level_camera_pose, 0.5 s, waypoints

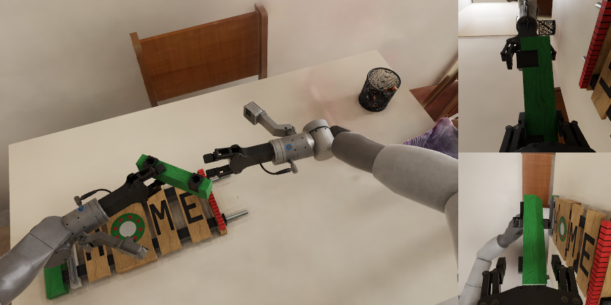R -41 669 381, -97 3 -25, 2 100 5, 64. L -147 683 367, 81 0 59, 2 100 -4, 40. Camera 811, 0 85 53, 100 0 0
R490667345403503475502600505064 L463671342581500559502600496040

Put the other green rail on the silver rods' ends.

R489669346403501477501600502063 L466670342582500557501600498000
